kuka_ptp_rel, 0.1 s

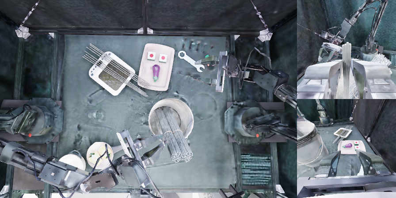R joints -71 -17 62 95 57 -132, 201 -205 164, 14 93 -34, 99 -14 1, 52. L joints -24 2 6 78 50 -81, -51 -51 355, 45 -86 -24, -89 -42 -14, 12. Camera 3 -2 882, 12 -2 -99, 1 -100 2

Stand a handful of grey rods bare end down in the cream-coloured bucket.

R: GRIP(52.2)
L: PTP_REL {A1 -0.06, A2 0.19, A3 0.43, A4 0.36, A5 -0.07, A6 -0.73}
L: GRIP(5.4)
